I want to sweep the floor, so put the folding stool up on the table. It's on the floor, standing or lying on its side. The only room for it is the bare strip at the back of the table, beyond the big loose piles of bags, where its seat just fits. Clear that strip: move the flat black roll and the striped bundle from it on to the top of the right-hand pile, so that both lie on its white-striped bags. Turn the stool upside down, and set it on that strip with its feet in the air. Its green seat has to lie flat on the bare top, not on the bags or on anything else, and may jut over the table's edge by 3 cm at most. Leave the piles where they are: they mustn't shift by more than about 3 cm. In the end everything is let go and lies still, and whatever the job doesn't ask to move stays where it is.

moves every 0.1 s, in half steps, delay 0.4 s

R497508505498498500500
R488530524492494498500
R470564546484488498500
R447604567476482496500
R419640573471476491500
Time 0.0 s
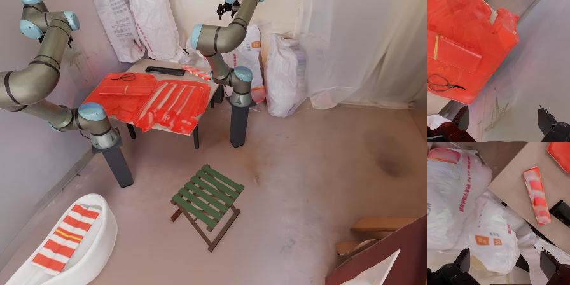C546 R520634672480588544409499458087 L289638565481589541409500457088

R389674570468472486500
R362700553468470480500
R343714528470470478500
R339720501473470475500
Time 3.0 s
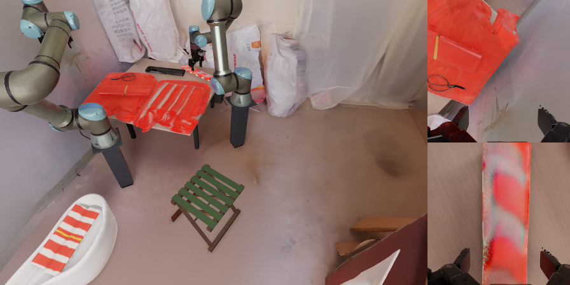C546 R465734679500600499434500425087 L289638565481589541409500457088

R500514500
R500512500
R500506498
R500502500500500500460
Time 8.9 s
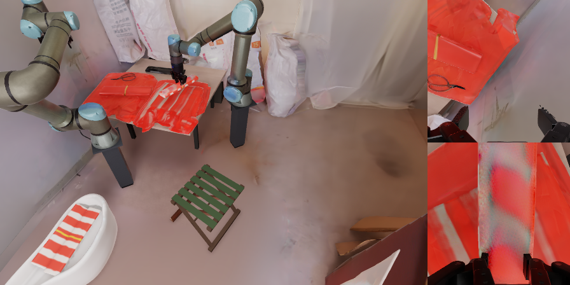C546 R445713578500600500588500452040 L289638565481589541409500457088

R506504491
hold
hold
hold
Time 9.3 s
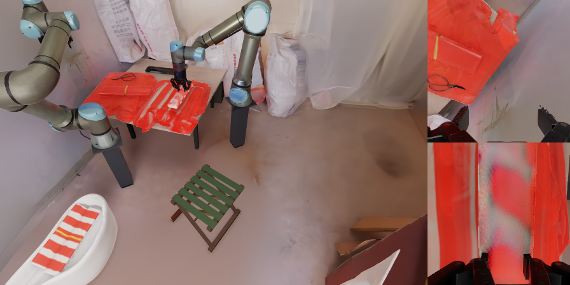C546 R449713566500600500596500473040 L289638565481589541409500457088

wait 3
R500512500
R500524500
R500534500
R500534500
R500534500
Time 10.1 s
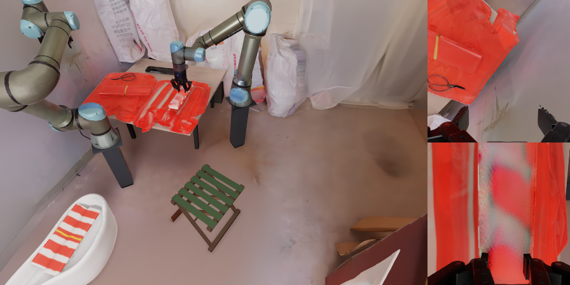C546 R449714566500600500596500472040 L289638565481589541409500457088

R500534500
R502524500
R502518500
R500514500
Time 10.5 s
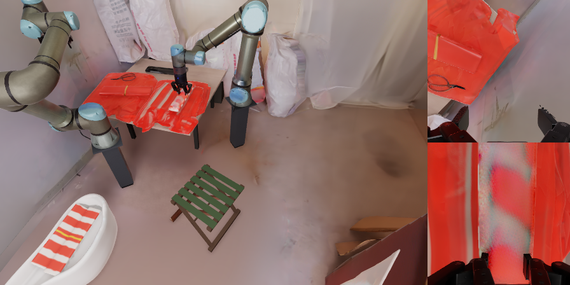C546 R449721566500600500596500472040 L289638565481589541409500457088

R500512500500500500520
R500506500500500500520
R500500500500500500520
R500500502500500500516
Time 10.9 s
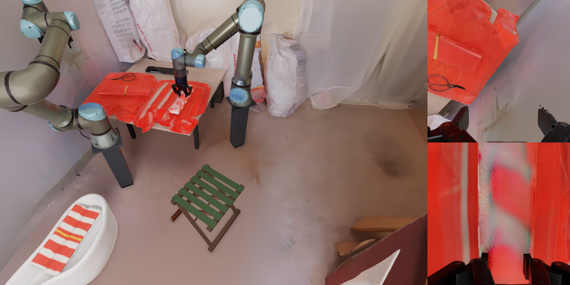C546 R449724566500600500596500472040 L289638565481589541409500457088

hold
hold
hold
hold
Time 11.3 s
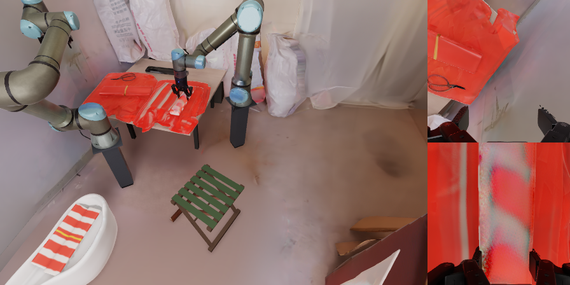C546 R449725566500600500596500472060 L289638565481589541409500457088

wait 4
R500488500500500500527
R500476500500500500527
R498464500500500502527
R498464500500500502515
R498466500
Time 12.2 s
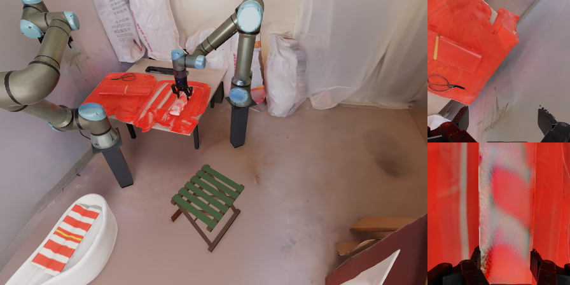C546 R449724566501600500596499472060 L289638565481589541409500457088

R500466500
R500466500
R500466500
R498478500
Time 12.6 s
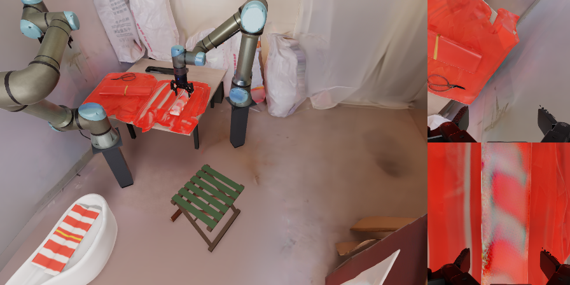C546 R449718567500600500596500472087 L289638565481589541409500457088

R499490498
hold
hold
R490498508500504500500
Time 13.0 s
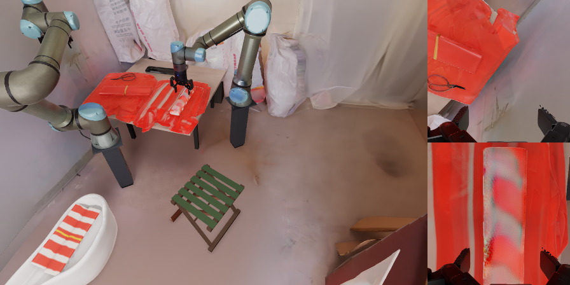C546 R449713567500600500596500472087 L289638565481589541409500457088

R464490530500516500500
R426482569500534500500
R389474611500554500500
R367474653500570498500
R355478692500582498500
R357488727500588498500
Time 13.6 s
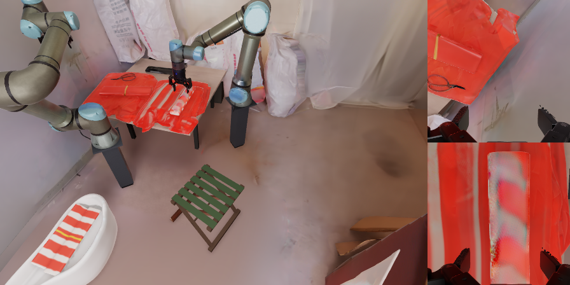C546 R440711574500600500592500460087 L289638565481589541409500457088

R371498757500594500500
R393510775500594500500
R422522782500594500500
R449534772500586500500
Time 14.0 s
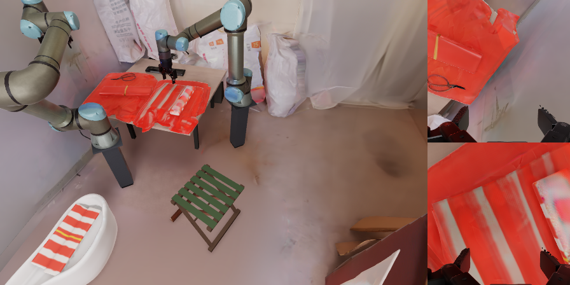C546 R418707603500600500566500425087 L289638565481589541409500457088

R475538751500578500500
R494538713500566500500
R506532666500552500500
R508524603498532500500
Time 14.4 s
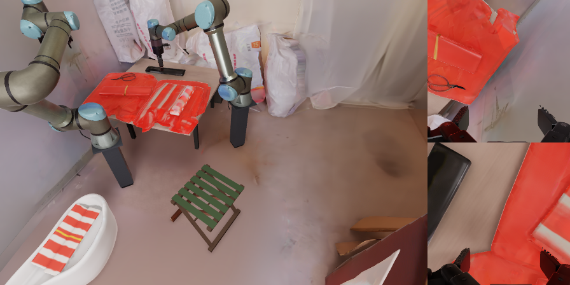C546 R401711659500600500508500400087 L289638565481589541409500457088

R506512545498514500500
R502504509
hold
hold
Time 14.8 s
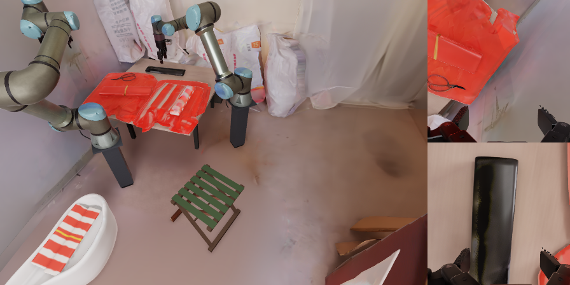C546 R401716686500600500479500402087 L289638565481589541409500457088

hold
R500512500
R498524500
R498534500
R499538498
R499536498
R496536499
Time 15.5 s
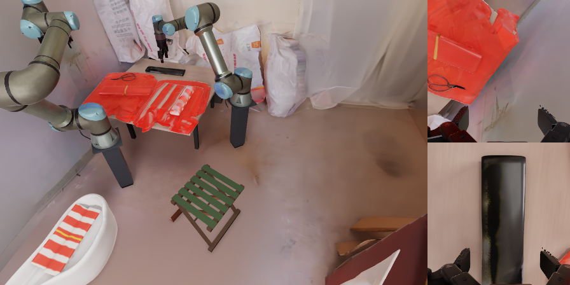C546 R401717687500600500478500403087 L289638565481589541409500457088

R498536500
R498530500
R499530498
R498530500
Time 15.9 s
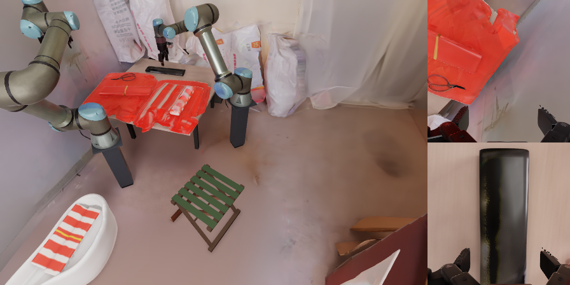C546 R401724687500600500478500403087 L289638565481589541409500457088

R499536498
R500536498
R500536498
R500536498
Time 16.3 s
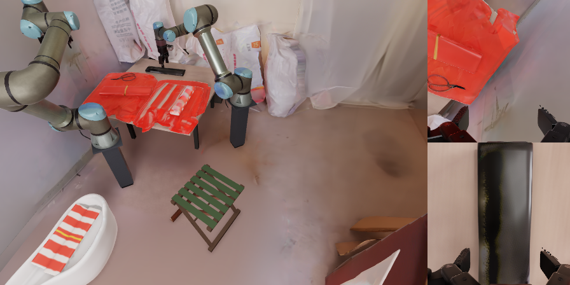C546 R401729687500600500478500403087 L289638565481589541409500457088

R500536500
R500528500
R500522500
R500518500
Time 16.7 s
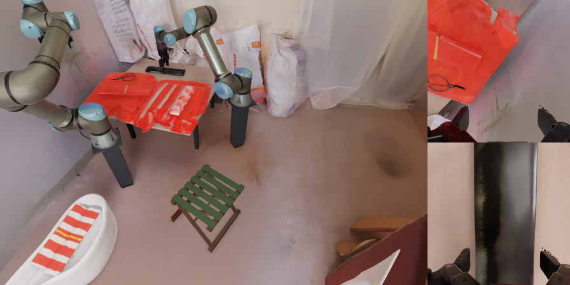C546 R401735687500600500478500403087 L289638565481589541409500457088

R500514498
R500508498
R500504498500498500460
R500502500500498500460
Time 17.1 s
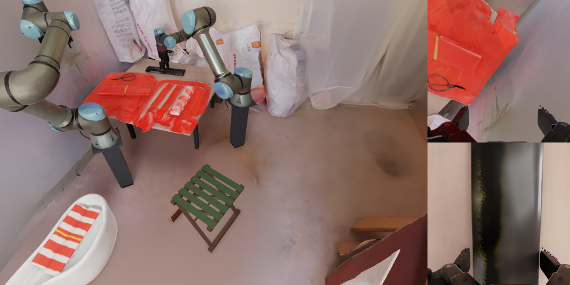C546 R401739687500600500478500403087 L289638565481589541409500457088

R500502500500500500460
R500502500500500500460
R500502500500500500460
R500502500500500500460
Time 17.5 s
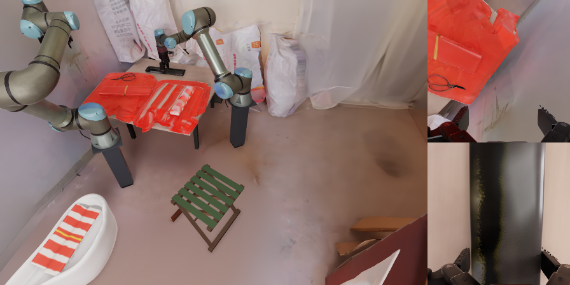C546 R401740687500600500478500402067 L289638565481589541409500457088

R500502500500500500460
hold
hold
hold
